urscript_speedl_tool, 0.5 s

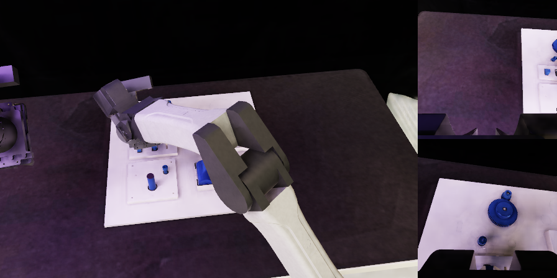R -143 690 633, 1 66 75, 98 -16 12, 9. L -340 539 444, -14 77 62, 98 0 21, 25. Camera 731, -1 73 68, 100 1 0

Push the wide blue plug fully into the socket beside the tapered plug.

speedl(in_tool([-0.001, -0.003, 0.007, 0.04, 0.04, 0.03]), a=5) # right
rq_move(255) # right
speedl(in_tool([0.000, 0.000, 0.000, 0.00, 0.00, 0.00]), a=5) # left
rq_move(169) # left
